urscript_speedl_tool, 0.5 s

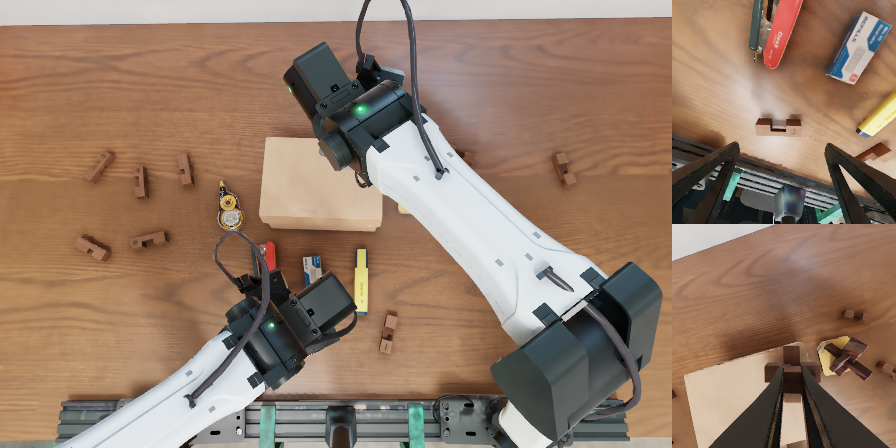R 43 546 270, 15 88 45, 95 -1 -30, 17. L -76 642 -21, -1 100 -1, 91 1 42, 90. Camera 705, -1 97 25, 100 1 0

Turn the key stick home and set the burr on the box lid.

speedl(in_tool([0.006, 0.002, -0.004, 0.00, 0.02, 0.01]), a=5) # right
rq_move(130) # right
speedl(in_tool([0.000, 0.000, 0.000, 0.00, 0.00, 0.00]), a=5) # left
rq_move(0) # left
